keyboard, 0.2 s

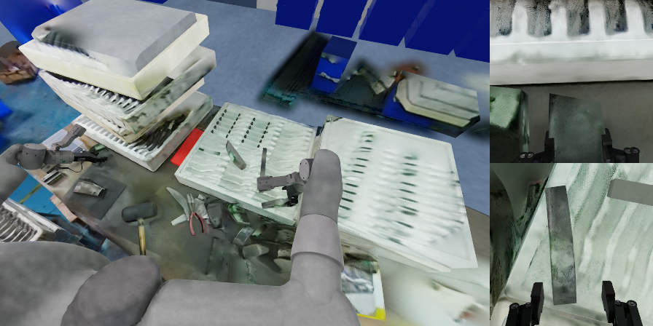R 164 712 303, -14 98 12, -8 -14 99, 52. L -699 820 550, 29 79 54, 88 0 -47, 40. Camera 888, 1 85 53, 100 -1 0

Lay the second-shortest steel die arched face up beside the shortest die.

R> d8 f1 w1 i1 q1 l2 L> r1 w1 x40
